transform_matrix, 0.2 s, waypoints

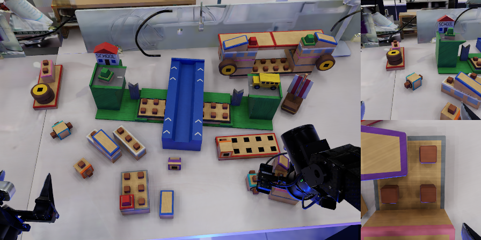R 253 -259 51, 25 -7 -97, -26 -96 1, 85. L 246 293 144, 99 -6 -12, -7 -100 -3, 88. Camera -2 0 710, 56 -2 -83, -2 -100 1
right matrix: 0.933 -0.263 0.246 0.253 -0.253 -0.965 -0.073 -0.259 0.257 0.006 -0.966 0.051; gripper: 0.085
left matrix: 0.116 -0.066 0.991 0.246 -0.038 -0.997 -0.062 0.293 0.993 -0.030 -0.118 0.144; gripper: 0.088

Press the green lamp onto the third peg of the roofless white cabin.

right matrix: 0.933 -0.246 0.264 0.248 -0.236 -0.969 -0.068 -0.258 0.273 0.001 -0.962 0.079; gripper: 0.087
left matrix: 0.208 -0.094 0.974 0.271 -0.057 -0.995 -0.084 0.282 0.977 -0.038 -0.212 0.146; gripper: 0.051
